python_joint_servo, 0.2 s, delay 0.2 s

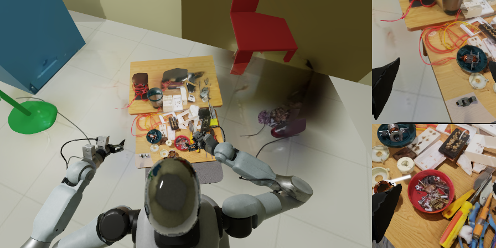R joints -28 27 -19 128 67 -43 14, 451 -75 174, 57 51 -64, 70 -71 6, 92. L joints 136 -25 -103 -135 -88 34 -7, 420 333 277, 77 -23 -59, -26 -96 3, 92. Camera -19 -21 1247, 47 -3 -88, -4 -100 1
right.servo_j([-0.484, 0.473, -0.336, 2.239, 1.172, -0.743, 0.243])
right.gripper.move(0.092)
left.servo_j([2.370, -0.440, -1.799, -2.357, -1.541, 0.596, -0.126])
left.gripper.move(0.092)

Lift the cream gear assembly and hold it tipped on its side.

right.servo_j([0.000, 0.618, -0.830, 2.095, 1.331, -0.746, 0.299])
